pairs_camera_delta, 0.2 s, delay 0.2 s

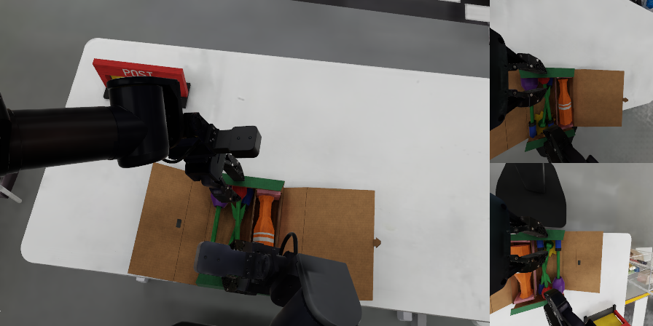R -27 206 836, -38 18 91, 16 -95 26, 36. L -20 51 894, 39 47 79, -16 88 -44, 37. Camera 926, 0 -37 -93

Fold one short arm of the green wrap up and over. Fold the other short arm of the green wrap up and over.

R: position x=+19 y=-9 z=-36 rotation rx=-0.4 ry=+0.0 rz=+0.3 grip=-1 | L: position x=-19 y=-16 z=-35 rotation rx=-0.2 ry=-0.2 rz=-0.1 grip=-1
